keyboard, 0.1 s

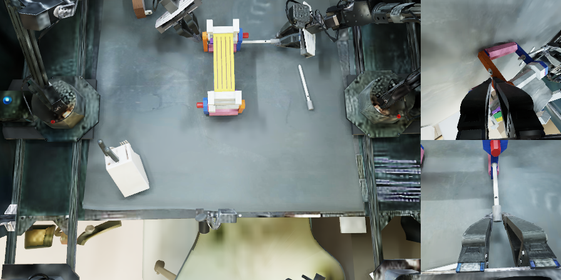R 193 984 487, -76 64 -1, -2 -1 100, 14. L -44 967 487, 60 69 -40, 80 -51 32, 0. Camera 1039, -1 98 18, 100 1 0

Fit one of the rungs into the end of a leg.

R> a1 x14
